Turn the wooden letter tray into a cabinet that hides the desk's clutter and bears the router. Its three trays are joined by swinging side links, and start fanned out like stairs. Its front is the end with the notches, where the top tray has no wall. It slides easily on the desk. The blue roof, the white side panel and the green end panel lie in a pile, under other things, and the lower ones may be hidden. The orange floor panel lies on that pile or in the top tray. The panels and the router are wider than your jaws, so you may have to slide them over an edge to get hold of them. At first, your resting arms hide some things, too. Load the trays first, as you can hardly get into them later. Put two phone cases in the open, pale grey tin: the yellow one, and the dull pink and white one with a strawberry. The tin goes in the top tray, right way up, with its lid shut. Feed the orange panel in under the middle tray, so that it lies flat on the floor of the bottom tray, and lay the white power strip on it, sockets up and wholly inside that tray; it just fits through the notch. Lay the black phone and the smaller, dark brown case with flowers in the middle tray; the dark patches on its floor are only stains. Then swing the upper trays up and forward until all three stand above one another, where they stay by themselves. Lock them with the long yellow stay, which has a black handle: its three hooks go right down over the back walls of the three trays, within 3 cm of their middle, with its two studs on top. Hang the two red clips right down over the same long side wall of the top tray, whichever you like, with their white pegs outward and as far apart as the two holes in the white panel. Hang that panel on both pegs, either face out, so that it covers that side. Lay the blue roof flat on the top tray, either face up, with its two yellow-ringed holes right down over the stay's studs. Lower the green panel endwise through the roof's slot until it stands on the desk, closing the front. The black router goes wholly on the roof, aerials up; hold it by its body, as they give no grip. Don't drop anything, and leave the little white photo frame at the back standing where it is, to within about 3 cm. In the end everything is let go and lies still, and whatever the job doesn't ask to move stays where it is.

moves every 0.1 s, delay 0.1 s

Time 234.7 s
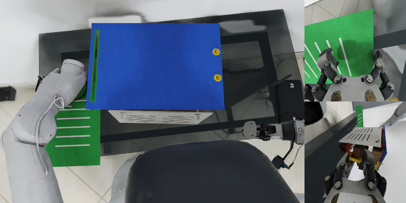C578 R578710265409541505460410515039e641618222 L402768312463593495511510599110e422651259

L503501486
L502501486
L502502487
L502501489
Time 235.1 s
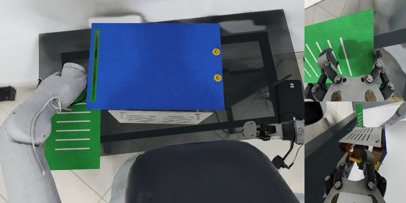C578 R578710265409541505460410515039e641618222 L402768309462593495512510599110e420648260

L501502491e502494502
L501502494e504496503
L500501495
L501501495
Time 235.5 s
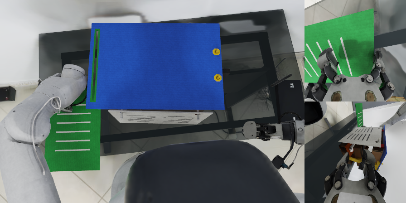C578 R578710265409541505460410515039e641618222 L403768307463593495512510599110e420646260

L500500500500500500500
hold
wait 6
R509501524498513502520 L500486502500500500460
R518503548497527504520 L499471505500500499460
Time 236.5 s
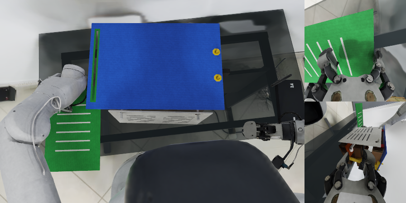C578 R579709269409540510462409519046e642618221 L403767307463593494512511599098e418643259

R528501556495531505513 L494469502504502494460
R532496554494530506500 L489475497508504488461
R538490554493530506500e498494505 L483484480512504480473
R541487552491530507500e497490507 L481488471516504474487
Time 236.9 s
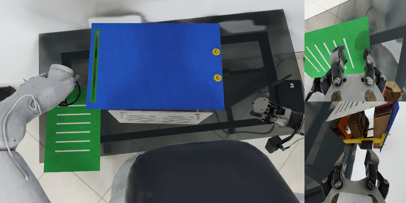C578 R589708290417535543481409538058e642620221 L401758307475597504517501598048e408634253

R544486549489528507500 L478491453519499476500
R544484548489527508500 L480493443520495480500
R547483548489527509500 L486494435521491487500
R549484548488526509500 L487493433522487494500
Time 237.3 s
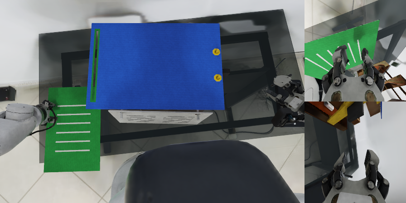C578 R607703311436537568511417555058e641617223 L393755290502595532513468594041e386628222

R552489545488526510500e498496507 L494493431521485498500
R553492544488527511500e498499510 L497492431521484500500
R554505536486526511500 L504491433523483502500
R554510533486525511500 L505491432523482503500e515500446
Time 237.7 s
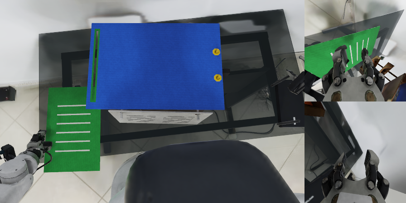C578 R628700330460544580545433559058e641617224 L388751264492579561497439579041e382634180

R554521528486525512500 L515496429521483502500e511501474
R554526525486525513500 L521501427520484503500
R544534519486522513500e504586486 L533512434521480502500
R529523510492515509500e499569486 L522513465512486500500
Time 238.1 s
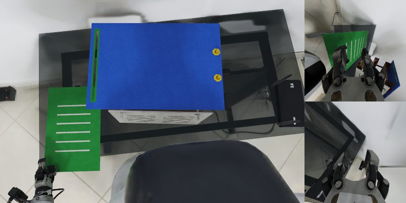C578 R649711340479559578573456552058e642633224 L394747237471554579487416552041e392640160

R533528507492518511500 L526516471513485500500
R531546503485521512500 L531521476518481507500e592564453
R519555506484523515500 L546543468517475507500e622580465
R497550503484518514500 L527534491512482506500
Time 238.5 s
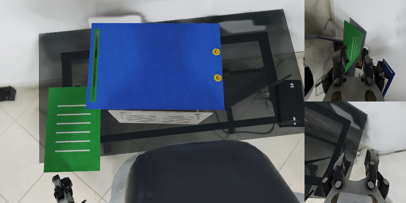C578 R662729340491572569590477537058e638660225 L406754224450534580483406529041e417660142

R481545501485514514500 L509525506506490503500
R481537500491507509500e481523518 L496508510503497503500
R489532499497502504500e484519511 L498502505
R496517499 L498499501e507501498
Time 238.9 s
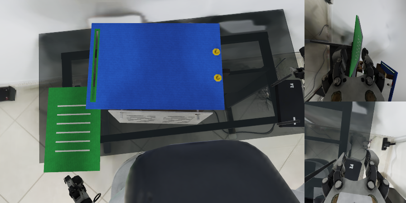C578 R657747340490582556597495524058e630671234 L411762224439525576484403519041e437675143

R498505500 L498499501e507500498
R500498502
R500498501
R500499501
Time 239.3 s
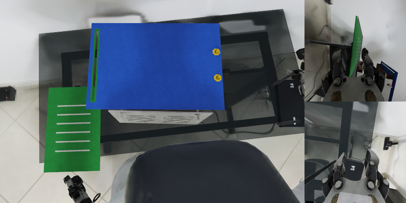C578 R656750339489582556597496524058e628674235 L410762224439524575485403519041e439675142

hold
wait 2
L494503509
L488506517501499500500
L484505521
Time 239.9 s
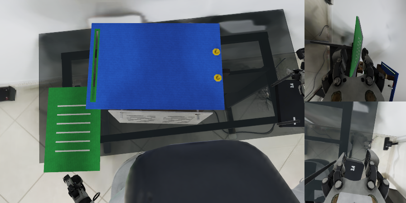C578 R656749339489582556597496524058e628674235 L409763226439525575484403519041e438676143

L484505520
L485505518e502508507
L485505518e505508506
L487504513
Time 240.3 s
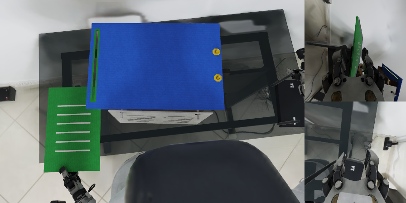C578 R656749339489582556597496524058e628674235 L403765233439524575485403518041e437680147

L489503511
L494502507
L497500503
Le503500498
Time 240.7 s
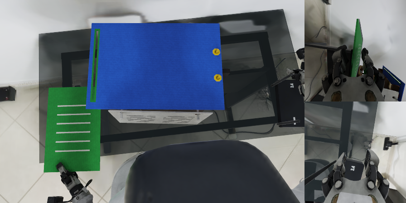C578 R656749339489582556597496524058e628674235 L400766237438524575485403518041e437682149

hold
L499500499500500500460
L499500499499500500460
L499500499499500500472
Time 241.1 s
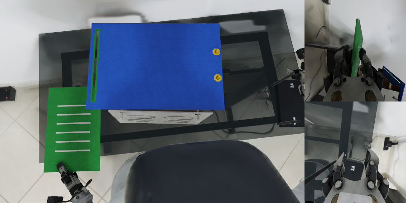C578 R656749339489582556597496524058e628674235 L400766237438523575485403518019e438682149

L499501499500500500490
L500503497499500499491
L500504497498500499492
L500504497498500500492
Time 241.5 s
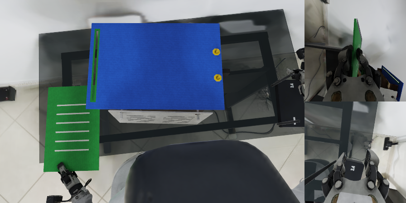C578 R656749339489582556597496524058e628674235 L399765238438522576485403517008e437682149

L501505497
L501505497
L501504497
L501504497
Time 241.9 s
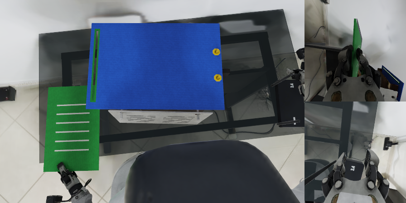C578 R656749339489582556597496524058e628674235 L399765238439522576485403517008e437682149

L501504497
L501504497
L501504497
L501504497
L501497497499499500492
L501490497500499501492
L500486497502500501492
L499484498503500502493
L499483499503500502494e511494491
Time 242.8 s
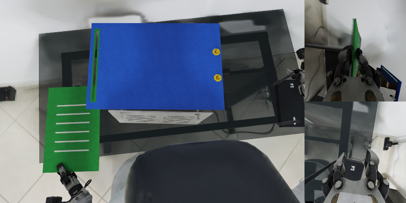C578 R656749339489582556597496524058e628674235 L400761237438521576487402516007e438680147

L499482499502499502494e514493490
L499481499503499502495
L498481499503500502495
L498481499503500502496
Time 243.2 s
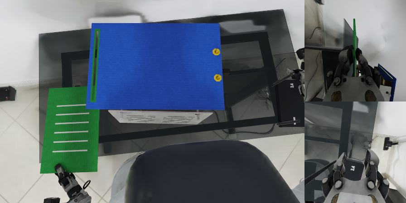C578 R656749339489582556597496524058e628674235 L400755237438517576489401513004e442677144

L498479500e509491491
L492472510501499503496e509491491
L486467517500498505497
L476460533498499508497
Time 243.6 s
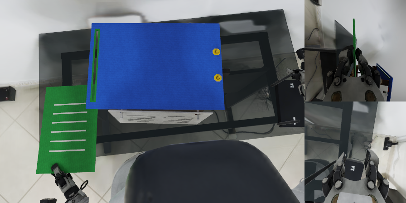C578 R656749339489582556597496524058e628674235 L398747239437515576493401514004e443674141

L469458545496500509497
L468451552496504509497
L471448553497508507497
L475446552497513505497
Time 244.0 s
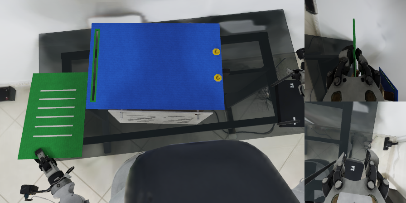C578 R656749339489582556597496524058e628674235 L385730257438516577504403524004e434673142

L478445552496516505497e460487508
L480444551496520505497e456481510
L479444550497522504497
L479444550497524506497
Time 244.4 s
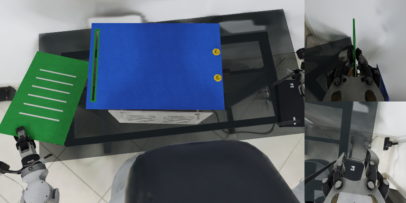C578 R656749339489582556597496524058e628674235 L378714275457520588513405529004e419668146

L480445549496525507497
L478448547495524508497
L477448547495523510497
L478446548495522512497
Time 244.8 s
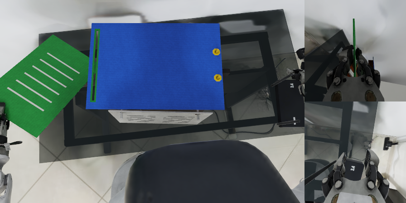C578 R656749339489582556597496524058e628674235 L372695294488526596530409529004e399656157

L480444549496521513497
L484442548496519514497
L487440546496517515497
L494437544496514516497
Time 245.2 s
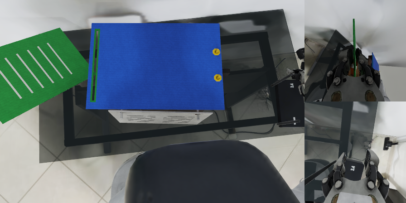C578 R656749339489582556597496524058e628674235 L366676312511535593553419525004e385643175

L498435542496513517497
L507434538496512517497
L512433535497510516497
L521433530497509516497
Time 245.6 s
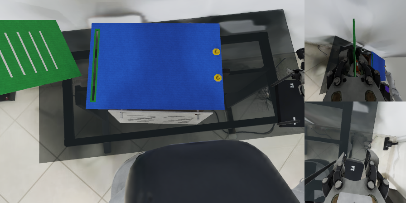C578 R656749339489582556597496524058e628674235 L366652327518547587573435519004e380627194

L525433527497508516497
L533434522497507514497
L538437518498506514497e512473529
L543440513498507514497e513476527
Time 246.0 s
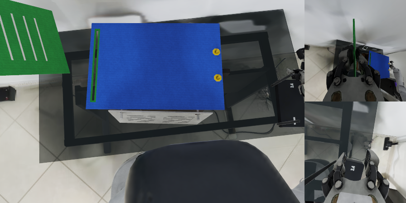C578 R656749339489582556597496524058e628674235 L376628336516556581587453516004e383612208

L548443511498507512497
L552448506497506512497
L556449501497506512497
L559453496497506512497
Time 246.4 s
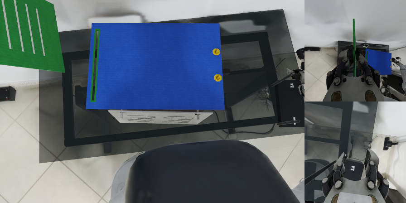C578 R656749339489582556597496524058e628674235 L395609339512564576595469511004e390600217

L560455494498506512497
L562461490497506512497e526472513
L563466486496506512497e529472512
L564472484496506511497
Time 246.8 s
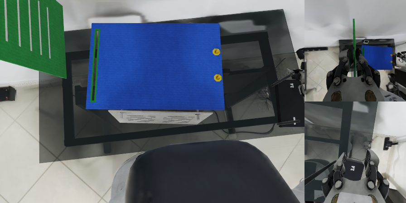C578 R656749339489582556597496524058e628674235 L418594336506570571599486506004e400588223

L562475482496506510497
L553485487496508504497
L545494492496510499497
L533505498495511494497
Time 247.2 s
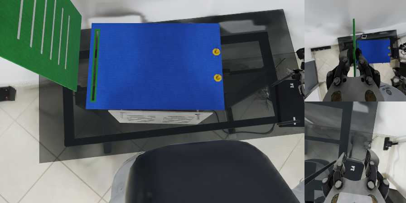C578 R656749339489582556597496524058e628674235 L441587331507575566600494497004e410580226

L528512501495512490497
L518516502497508493497e497503501
L511517502499504497497e496501496
L504510499
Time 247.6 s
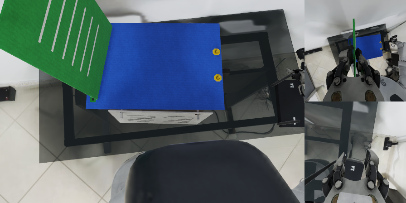C578 R656749339489582556597496524058e628674235 L451591331523577560597483485004e410581229

L502504499
hold
hold
hold
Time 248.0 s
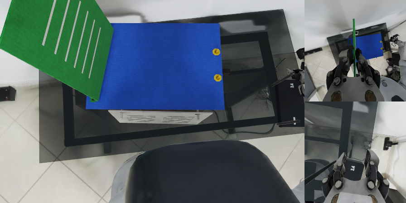C578 R656749339489582556597496524058e628674235 L452593331523577559597483484004e410581228

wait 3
L500498498502497503497
L500497496503494506497
L501496494504493508497
L501496494504493508497
L502497494504493508497e510486487
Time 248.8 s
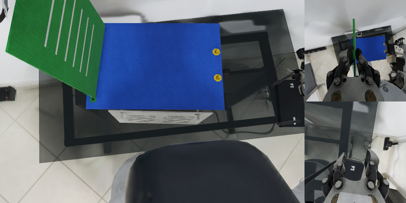C578 R656749339489582556597496524058e628674235 L451592329510576564599493493004e411578225

L501497495504493508497e512485486
L500498496502495506497
L500499498
hold
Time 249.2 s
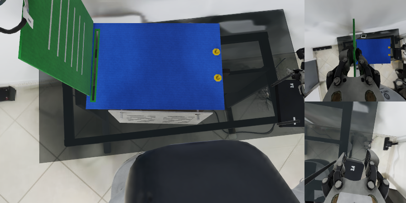C578 R656749339489582556597496524058e628674235 L451591328501574567600500500004e414575221

hold
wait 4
L502503500
L504506501
L505508501
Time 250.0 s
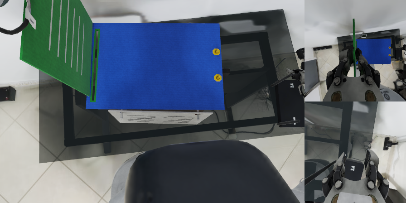C578 R656749339489582556597496524058e628674235 L452592328500574567600500500004e414574221

L505508501
L504506501
L504505501e504496497
L505506501e504496497
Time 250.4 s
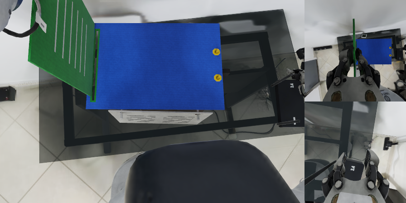C578 R656749339489582556597496524058e628674235 L454595328500574567600500500004e414574221

L503505500
L502503500
hold
hold
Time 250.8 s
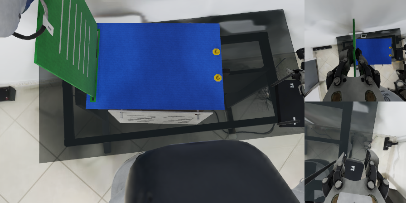C578 R656749339489582556597496524058e628674235 L454596328500574567600501500004e415574221

hold
L500500499
L499500498499500500497
L499502498
L498503500
L498504500
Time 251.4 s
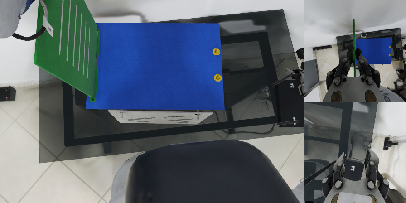C578 R656749339489582556597496524058e628674235 L454597328500575566600501500004e414574220

L497504500
L499506498
L500506497
L500504497
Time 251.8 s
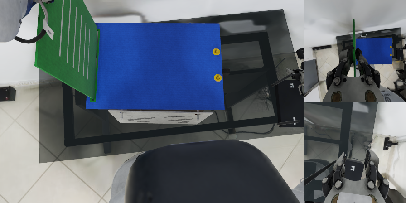C578 R656749339489582556597496524058e628674235 L454599327500575567600500500004e413574220

L500503497e500498494
L500505496e500498494
L500507497
L500508499
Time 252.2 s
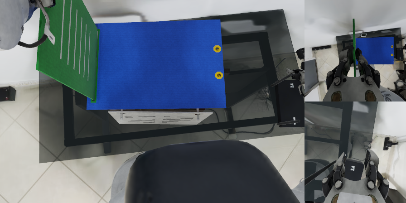C578 R656749339489582556597496524058e628674235 L454599326500574567600500500004e413574218

L500500500500500500497
L500500500
hold
hold
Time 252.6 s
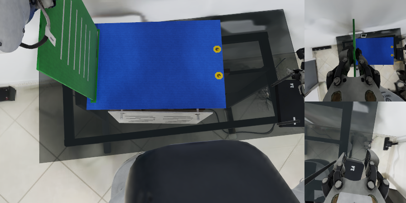C578 R656749339489582556597496524058e628674235 L454599326500574568600500500004e413574218

hold
hold
hold
hold
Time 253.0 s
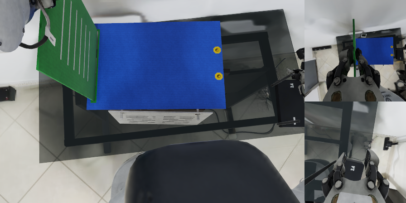C578 R656749339489582556597496524058e628674235 L454599326500574567600500500004e413574218

hold
hold
hold
hold
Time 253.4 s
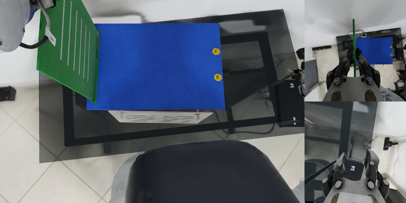C578 R656749339489582556597496524058e628674235 L454600326500574567600500500004e413574218

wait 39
L501501500
L502502501500499501497
L502504501
L502506501
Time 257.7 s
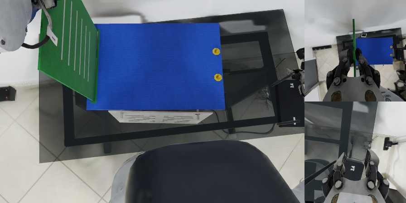C578 R656749339489582556597496524059e628674235 L454600326499574567600501500004e413574218

L500507500
L500508500
L499508500
L499508500
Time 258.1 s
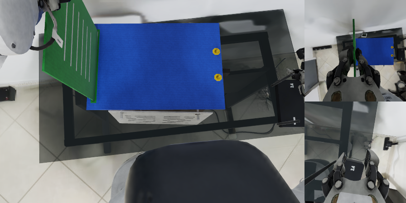C578 R656749339489582556597496524059e628674235 L455602327499574567600501501004e413574219

L499507501
L499507502
L499508503
L499508503
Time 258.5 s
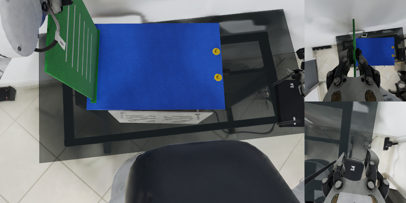C578 R656749339489582556597496524059e628674235 L455605327499574567600501500004e412575219

L499505502
L499502501
hold
hold
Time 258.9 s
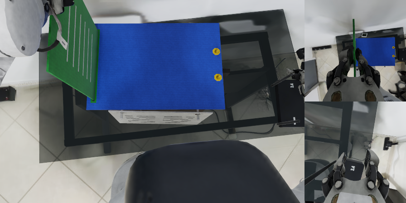C578 R656749339489582556597496524059e628674235 L455606328499574567600501500004e412575220

hold
L500509503498500500497
L500516505497500500497
L499521507497499500497
L500520507497500500497
L501523507497500500497
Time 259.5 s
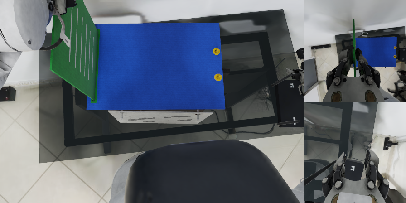C578 R656749339489582556597496524059e628674235 L454612330499576565600501501004e412576222

L501525507497500500497
L500527504
L500527503498500500497
L500531501
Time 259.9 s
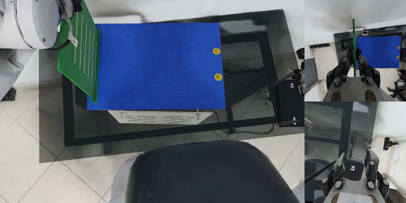C578 R656749339489582556597496524059e628674235 L454621332499578563600501501004e411579226

L500534500
L500537498
L501537498e488516509
L501538498e489517509
